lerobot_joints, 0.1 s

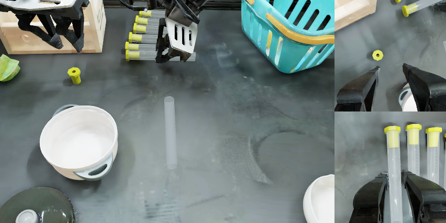R joints -26 25 11 11 25 -35, 209 9 22, 13 46 -88, 99 -2 14, 18. L joints 21 -10 37 7 45 -55, 133 166 105, 19 -25 -95, -35 -92 17, 34. Camera -266 1 426, 62 -2 -78, 0 -100 2
{"right_j1.pos": -26.3, "right_j2.pos": 24.8, "right_j3.pos": 11.5, "right_j4.pos": 11.4, "right_j5.pos": 25.2, "right_j6.pos": -35.1, "right_grip.pos": 28, "left_j1.pos": 21.4, "left_j2.pos": -10.0, "left_j3.pos": 37.2, "left_j4.pos": 7.4, "left_j5.pos": 45.1, "left_j6.pos": -54.7, "left_grip.pos": 53}

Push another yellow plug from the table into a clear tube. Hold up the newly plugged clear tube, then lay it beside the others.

{"right_j1.pos": -26.3, "right_j2.pos": 25.5, "right_j3.pos": 10.8, "right_j4.pos": 11.2, "right_j5.pos": 25.0, "right_j6.pos": -35.5, "right_grip.pos": 0, "left_j1.pos": 21.3, "left_j2.pos": -8.1, "left_j3.pos": 38.8, "left_j4.pos": 10.4, "left_j5.pos": 44.5, "left_j6.pos": -59.0, "left_grip.pos": 51}
